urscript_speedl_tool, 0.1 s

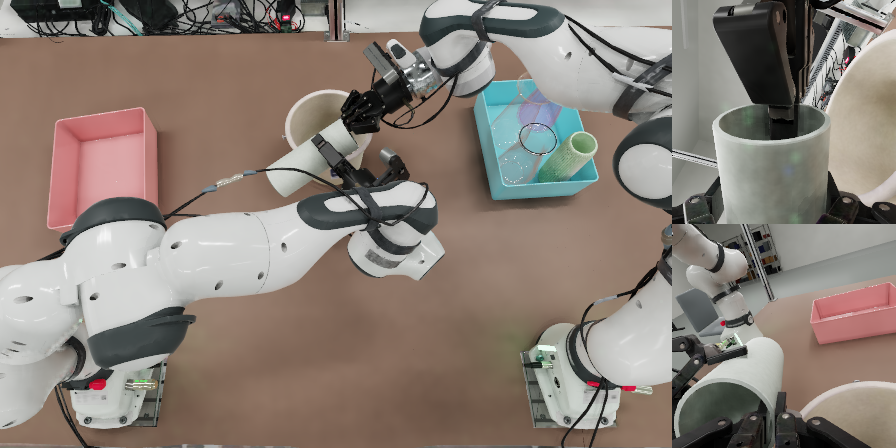R -18 789 518, -84 35 -41, -32 30 90, 6. L -47 793 480, -58 12 81, 33 94 10, 74. Camera 1057, -2 94 35, 100 2 0

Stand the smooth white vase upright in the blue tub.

speedl(in_tool([0.033, 0.072, -0.024, 0.03, 0.61, 0.05]), a=5) # right
rq_move(255) # right
speedl(in_tool([0.043, -0.042, 0.074, 0.04, 0.09, 0.64]), a=5) # left
rq_move(155) # left
